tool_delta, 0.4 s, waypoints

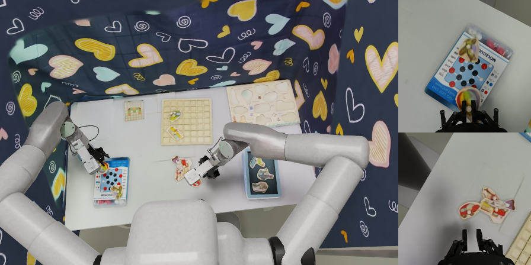R -1 1117 274, -38 92 -13, -59 -13 80, 18. L -406 1142 313, 23 93 -30, -80 0 -60, 9. Camera 1206, -2 93 36, 100 2 0

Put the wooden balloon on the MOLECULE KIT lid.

R505500518500501500501 L502497508500500500491
